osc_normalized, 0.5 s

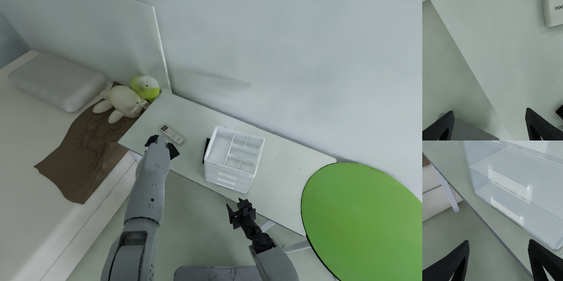R 408 -43 94, 82 38 -42, 40 -91 -4, 57. L 615 264 104, 22 -1 -98, 58 -80 14, 72. Base. Camera 159 61 998, 53 -1 -85, 0 -100 1

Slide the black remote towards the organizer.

[0.000, 0.000, 0.000, 0.000, 0.000, 0.000, -0.27, 0.000, 0.000, 0.000, 0.000, 0.000, 0.000, -0.60, 0.010, 0.148, -0.081]
